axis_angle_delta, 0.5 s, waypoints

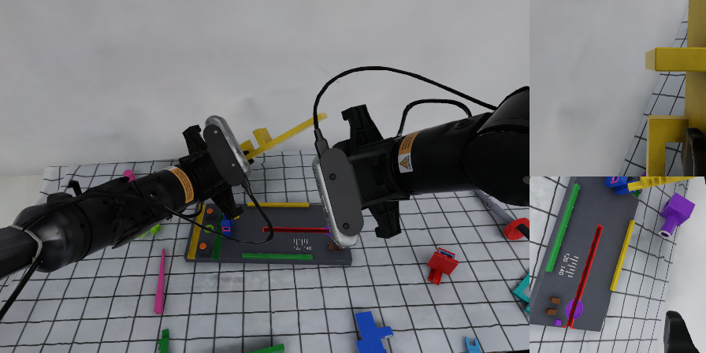R 312 -39 269, 56 42 -72, 69 24 68, 27. L 408 84 213, 74 -55 -38, -64 -43 -63, 8. Camera 24 39 577, 69 2 -72, -1 -100 -4

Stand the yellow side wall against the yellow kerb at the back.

right position: 0.0 0.0 0.1; rotation: 0.28 -0.96 0.03 0.2; gripper: 2.6
left position: -2.2 -3.1 -2.1; rotation: 0.24 -0.25 -0.94 11.3; gripper: 0.0
